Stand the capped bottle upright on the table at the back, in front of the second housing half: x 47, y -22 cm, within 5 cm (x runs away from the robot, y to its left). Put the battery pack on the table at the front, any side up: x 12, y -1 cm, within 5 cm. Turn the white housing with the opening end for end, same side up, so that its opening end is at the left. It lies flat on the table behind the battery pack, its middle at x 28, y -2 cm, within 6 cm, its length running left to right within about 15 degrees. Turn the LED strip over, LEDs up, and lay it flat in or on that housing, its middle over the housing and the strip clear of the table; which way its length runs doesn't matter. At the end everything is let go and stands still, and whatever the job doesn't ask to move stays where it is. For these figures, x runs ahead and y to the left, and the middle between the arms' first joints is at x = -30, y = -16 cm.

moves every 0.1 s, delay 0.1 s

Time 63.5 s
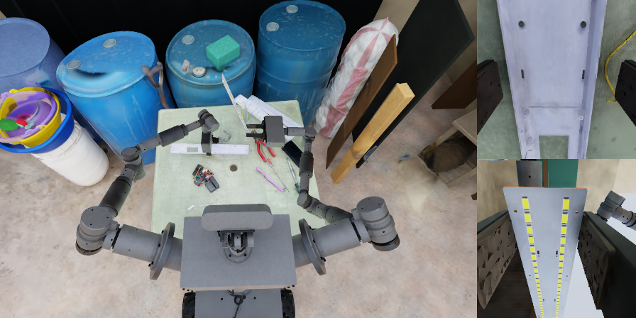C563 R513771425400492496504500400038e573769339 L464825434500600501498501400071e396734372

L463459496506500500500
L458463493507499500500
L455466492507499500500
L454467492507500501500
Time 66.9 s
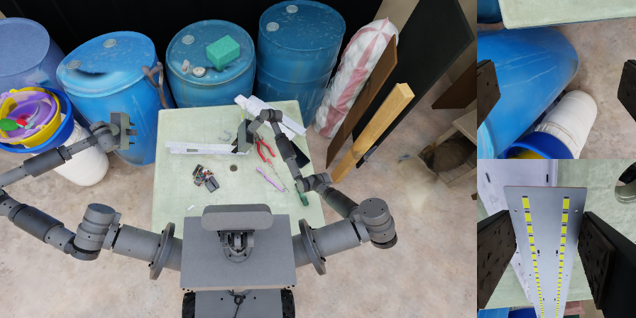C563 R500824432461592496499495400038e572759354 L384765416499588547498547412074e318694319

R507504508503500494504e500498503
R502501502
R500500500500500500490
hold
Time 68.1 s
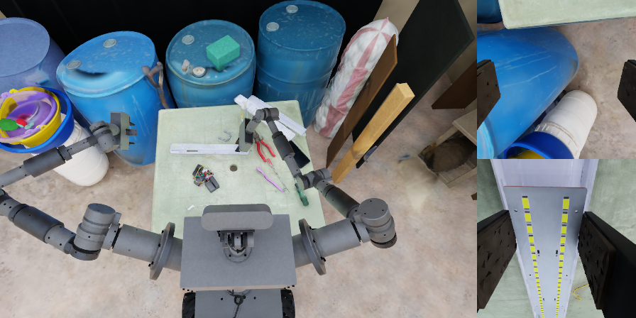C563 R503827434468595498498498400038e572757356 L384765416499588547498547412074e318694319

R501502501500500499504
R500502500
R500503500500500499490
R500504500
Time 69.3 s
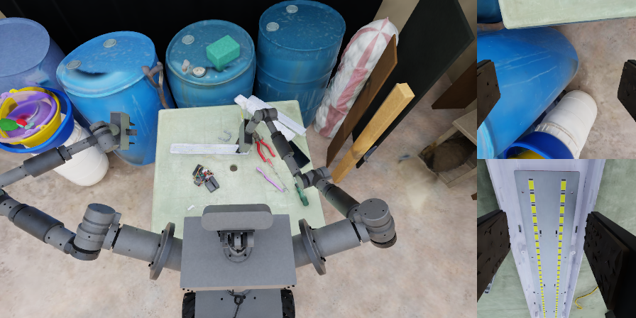C563 R503829435470595498498498400049e571756357 L384765416499588547498547412074e318694319

hold
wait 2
R500491500
R500482500
R511471495501500500510
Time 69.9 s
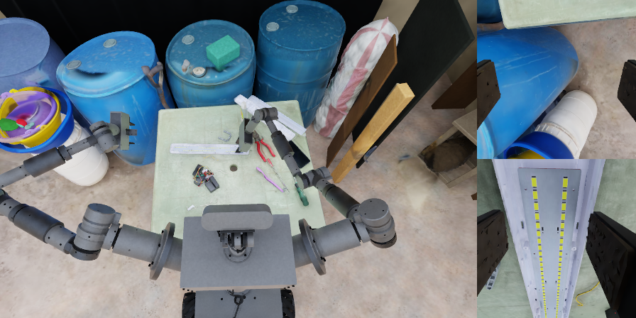C563 R503825435469595499498498400048e572757356 L384765416499588547498547412074e318694319

R523463490500500500510
R529462488500500499513
R528461488500500500510
R528461488500500500514
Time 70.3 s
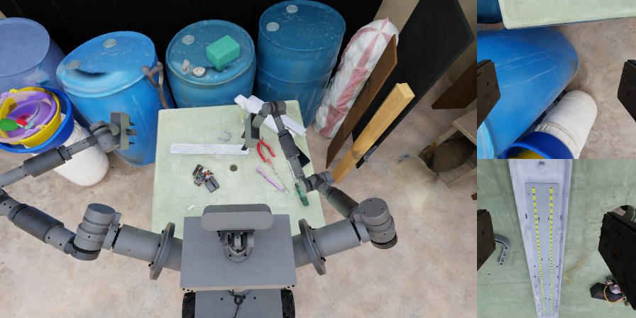C563 R513808431470595499499499400067e576761354 L384765416499588547498547412074e318694319

R528461489500500500511
R516478494
R505495499
hold
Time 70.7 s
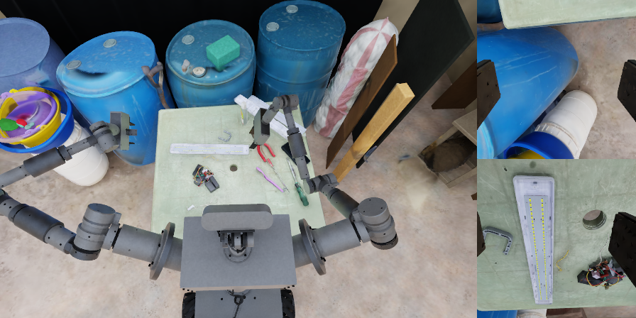C563 R521798428470595499499498400078e579762354 L384765416499588547498547412074e318694319

hold
hold
hold
hold
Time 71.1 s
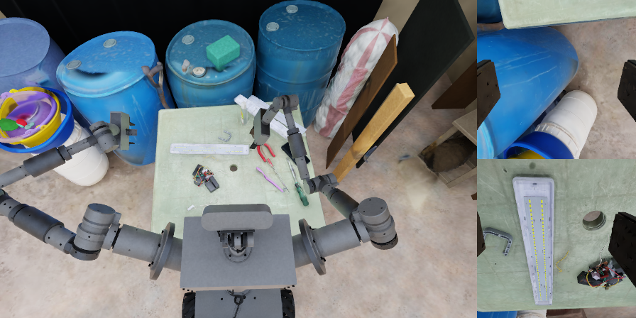C563 R521798428470595499499498400078e579762353 L384765416499588547498547412074e318694319

hold
hold
hold
hold
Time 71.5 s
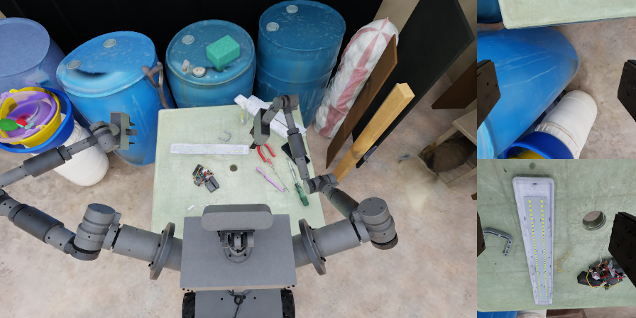C563 R521798428470595499499498400078e579762353 L384765416499588547498547412074e318694319

hold
hold
hold
hold
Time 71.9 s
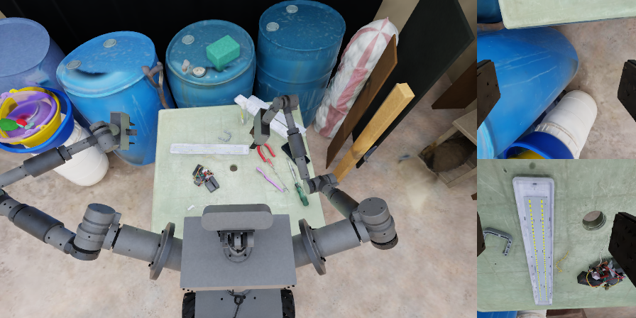C563 R521798428470595499499498400078e579762353 L384765416499588547498547412074e318694319

done
